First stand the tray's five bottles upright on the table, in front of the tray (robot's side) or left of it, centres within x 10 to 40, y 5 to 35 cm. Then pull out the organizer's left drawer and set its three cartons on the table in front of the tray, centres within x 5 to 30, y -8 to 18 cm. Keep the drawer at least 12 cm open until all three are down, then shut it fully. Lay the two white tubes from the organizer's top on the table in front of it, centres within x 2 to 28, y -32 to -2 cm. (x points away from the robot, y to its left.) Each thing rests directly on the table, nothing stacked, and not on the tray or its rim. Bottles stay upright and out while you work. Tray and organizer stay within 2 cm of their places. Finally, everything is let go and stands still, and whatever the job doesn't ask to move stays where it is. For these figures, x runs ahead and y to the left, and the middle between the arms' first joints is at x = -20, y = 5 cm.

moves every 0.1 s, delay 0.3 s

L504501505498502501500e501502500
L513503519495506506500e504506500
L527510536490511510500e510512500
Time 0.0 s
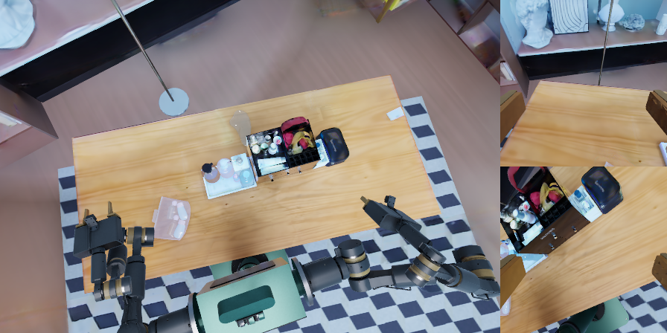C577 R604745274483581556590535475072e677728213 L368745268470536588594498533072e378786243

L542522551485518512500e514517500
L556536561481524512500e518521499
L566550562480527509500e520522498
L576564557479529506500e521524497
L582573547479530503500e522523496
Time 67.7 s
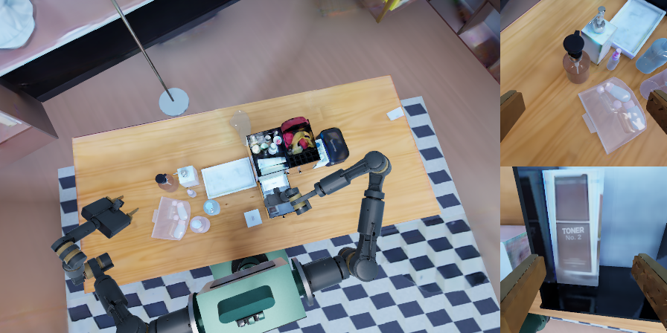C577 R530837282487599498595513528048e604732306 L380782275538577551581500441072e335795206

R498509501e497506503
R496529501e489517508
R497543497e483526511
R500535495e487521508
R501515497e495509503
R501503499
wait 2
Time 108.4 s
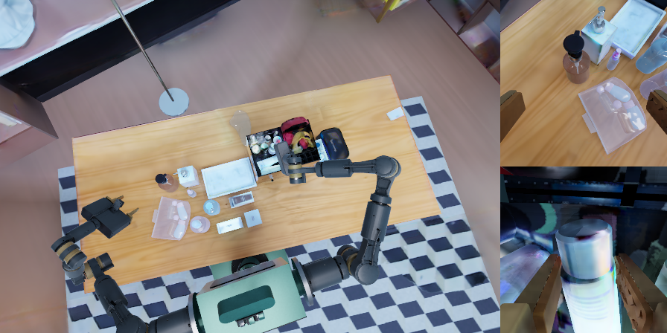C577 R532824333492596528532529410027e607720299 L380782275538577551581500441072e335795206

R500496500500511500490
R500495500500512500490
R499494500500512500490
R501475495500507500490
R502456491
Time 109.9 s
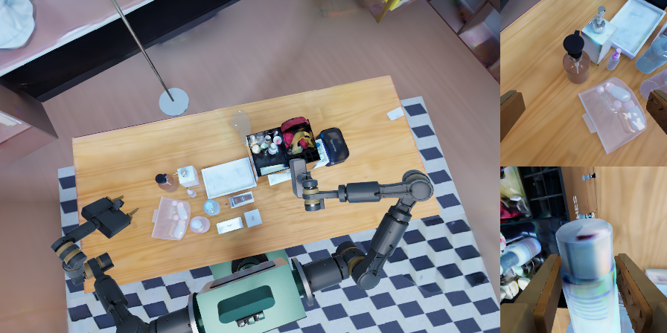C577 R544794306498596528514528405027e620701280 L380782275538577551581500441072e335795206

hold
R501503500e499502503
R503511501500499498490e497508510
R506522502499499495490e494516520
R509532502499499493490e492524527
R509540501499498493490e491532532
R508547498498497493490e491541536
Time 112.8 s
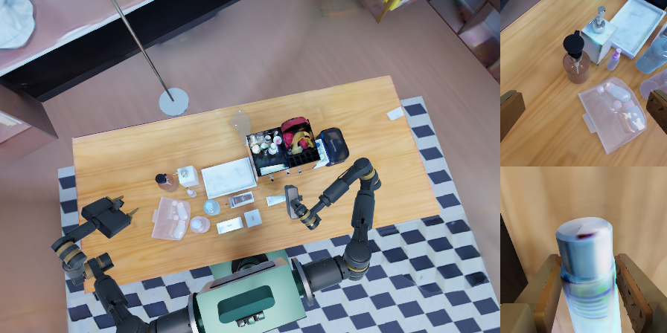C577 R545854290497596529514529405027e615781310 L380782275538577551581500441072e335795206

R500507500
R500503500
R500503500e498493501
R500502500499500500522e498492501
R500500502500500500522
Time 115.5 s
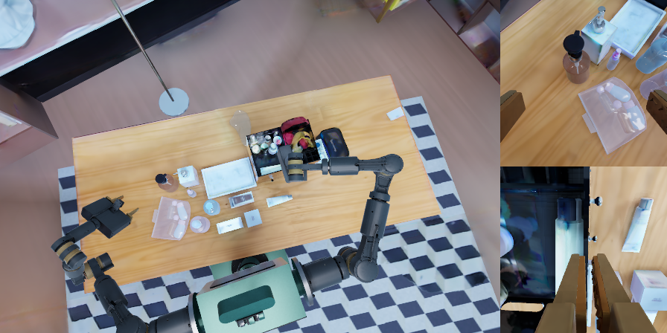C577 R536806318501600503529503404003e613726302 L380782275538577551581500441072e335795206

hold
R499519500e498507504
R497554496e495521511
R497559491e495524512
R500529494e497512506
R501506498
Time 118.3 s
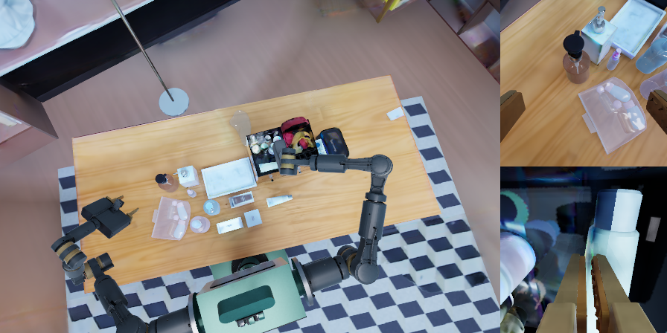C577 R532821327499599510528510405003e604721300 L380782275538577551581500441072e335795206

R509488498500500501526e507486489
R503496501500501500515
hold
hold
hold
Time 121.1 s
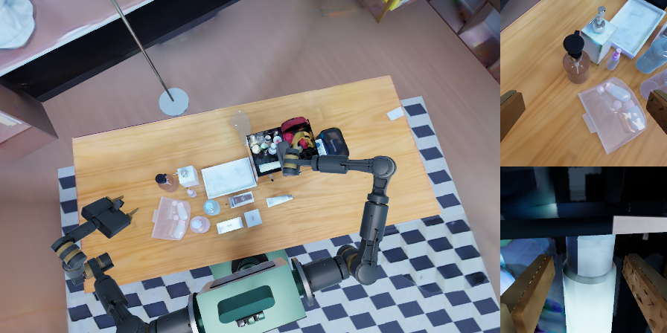C577 R536825326499600508526508404037e604719299 L380782275538577551581500441072e335795206

R500500500500500500485
R500500500500500500493
R500500500500500500493
R500500500500500500493
hold
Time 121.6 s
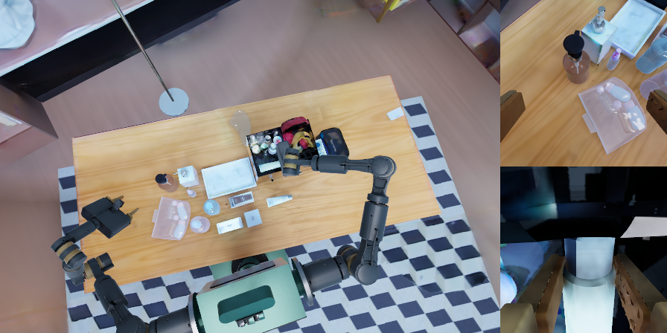C577 R536825326499600508526508404025e603719299 L380782275538577551581500441072e335795206

R500495500
R500491500500501500490
R500474499
R500457498
R507461485
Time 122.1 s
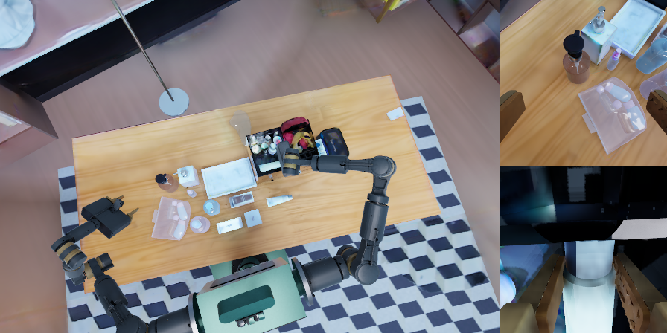C577 R536825326500600508525507404025e604718299 L380782275538577551581500441072e335795206

R513470470
R516473465
R516474464
R516475465
R516475464
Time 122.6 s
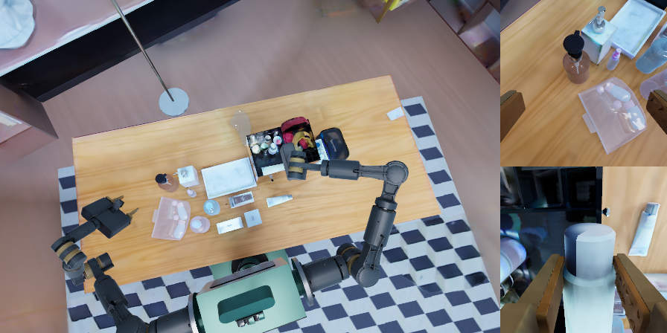C577 R540807317500600508525508404025e611709291 L380782275538577551581500441072e335795206

R509485481e511487482
R502495496e502493492
hold
hold
hold
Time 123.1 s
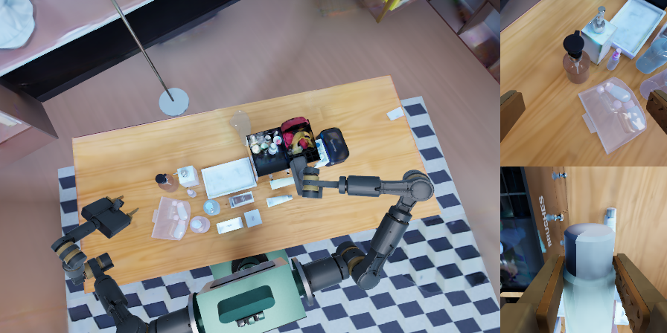C577 R547796302499600508525508403025e620701281 L380782275538577551581500441072e335795206

R501503501e499501501
R504510503501501498490e498503504
R507518505502502496490e495507509
R510527506503503495490e493510513
R512533506504503494490e492513516
R512538504504502494490e490517519
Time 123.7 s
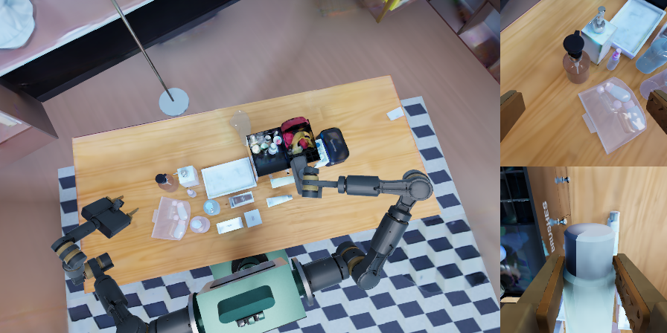C577 R548799303501600510524509403025e619702282 L380782275538577551581500441072e335795206

R510543500503501495490e489520521
R509545495503500496490e489523522
R507545490502499497490e489524521
R505545483500498499490e488526521
R501544477500498501490e489528520
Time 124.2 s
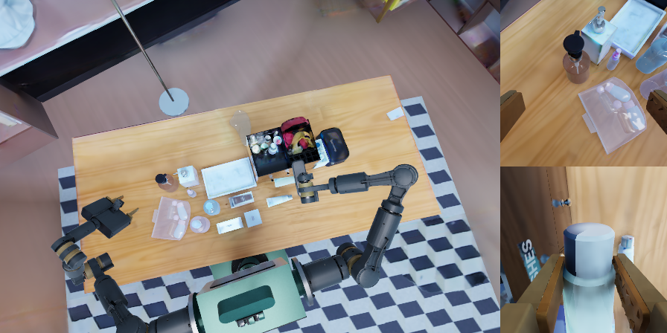C577 R553818306511598518520515403025e614711291 L380782275538577551581500441072e335795206

R499540471498498502490e489529519
R496536467497497503490e490529517
R495531464496498504490e491527514
R495527462494498505490e493526512
R496521464494499505490e495523510
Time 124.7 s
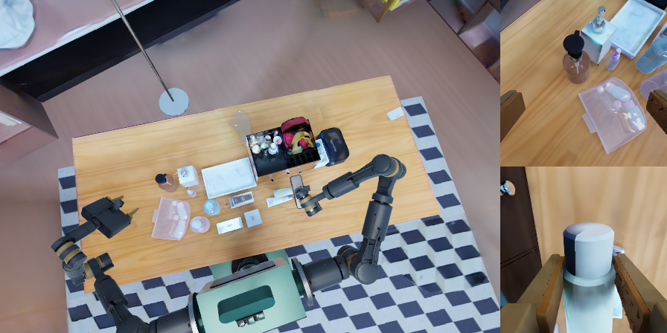C577 R554841295509598519523516404025e609725301 L380782275538577551581500441072e335795206

R496515470495499504490e495519507
R497510477496499503490e496514505
R499506486e497508503
R500502494e498503501
hold
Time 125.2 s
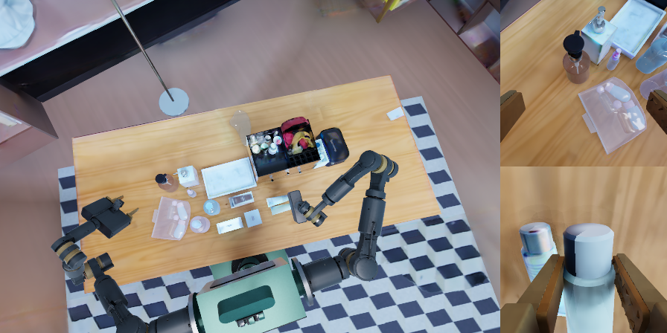C577 R551852278500599510525510404025e605736307 L380782275538577551581500441072e335795206

hold
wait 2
R500506500
R500512500
R500514499
R500515500
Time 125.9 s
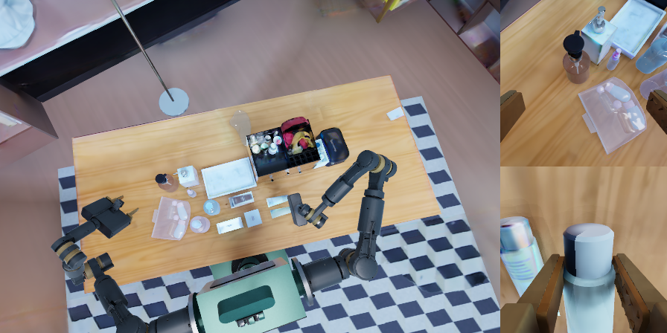C577 R551854275499600509525509403025e604739308 L380782275538577551581500441072e335795206

R501514500
R501508499
R500503499
R500503500
R500502500500500500523
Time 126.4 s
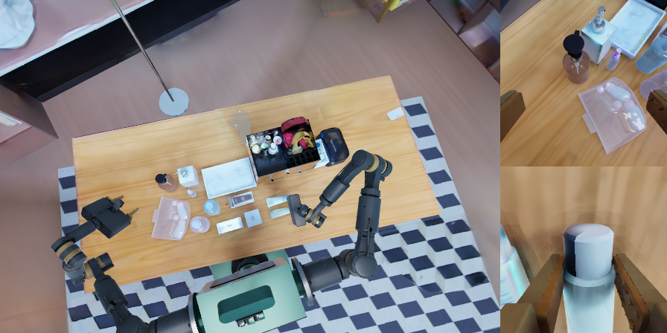C577 R551860275499600509525509404025e602745310 L380782275538577551581500441072e335795206

R500501500500500500524
R500500500500500500516
hold
hold
hold
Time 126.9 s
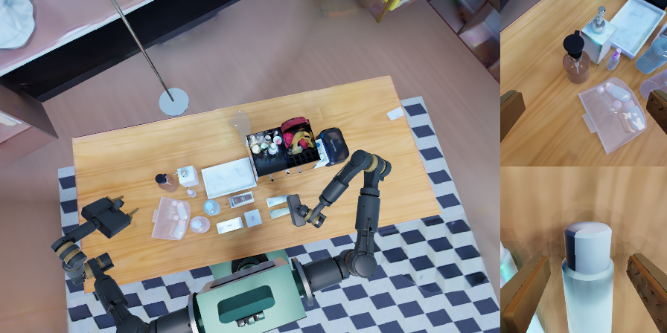C577 R551861274499600509525508404045e602745310 L380782275538577551581500441072e335795206

hold
R500487499
R501474498
R511462504499499500524
R522455511498499500524
R525452515498500500515
R524453515498500500500
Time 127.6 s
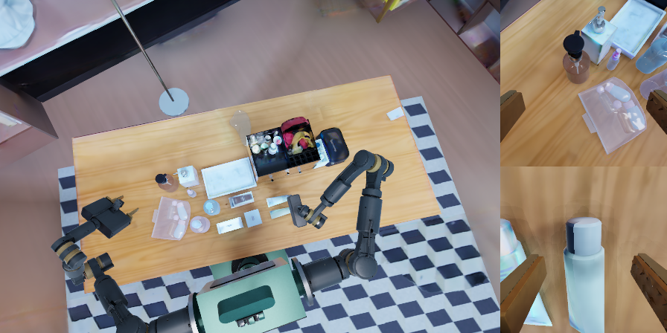C577 R552854274500600507526507404052e605739307 L380782275538577551581500441072e335795206

R524452515498500500500
R524451515498500501500
R524451515498500501500
R525452514498499500500
R512473508
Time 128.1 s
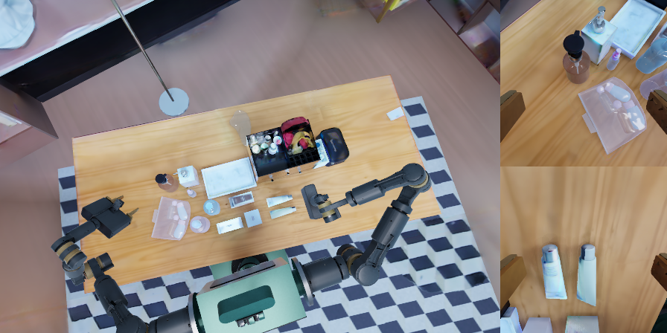C577 R566829280502600501528501404071e632721291 L380782275538577551581500441072e335795206

R501493503
hold
hold
hold
hold
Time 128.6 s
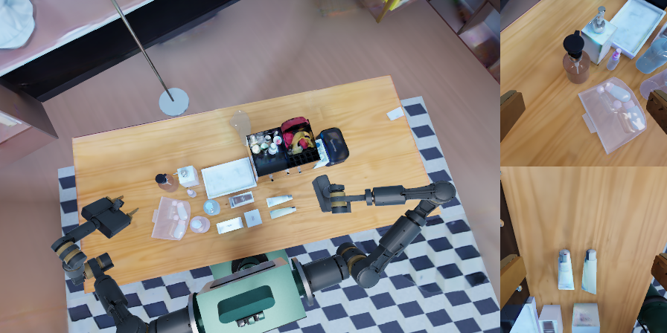C577 R574814285502600500529500404071e647718279 L380782275538577551581500441072e335795206

hold
hold
hold
hold
hold
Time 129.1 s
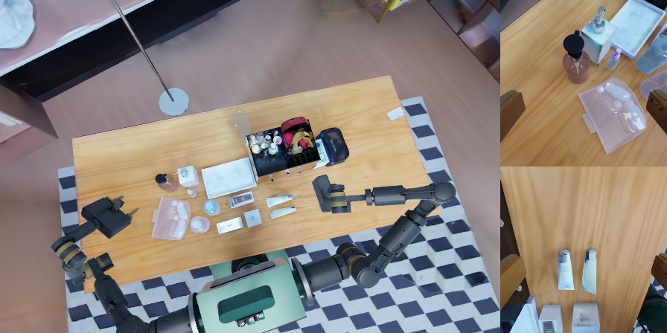C577 R574814285502600500529499404071e647718279 L380782275538577551581500441072e335795206

hold
hold
hold
hold
hold
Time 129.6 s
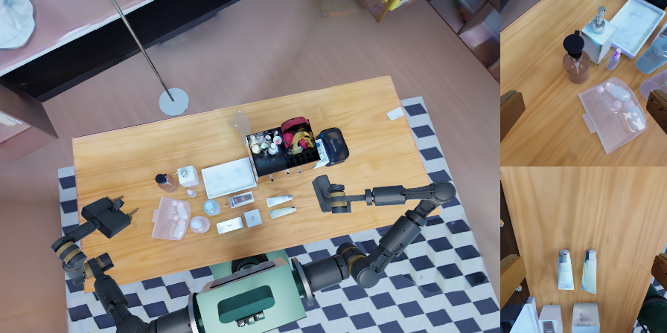C577 R574814285502600500529499404071e647718279 L380782275538577551581500441072e335795206

done
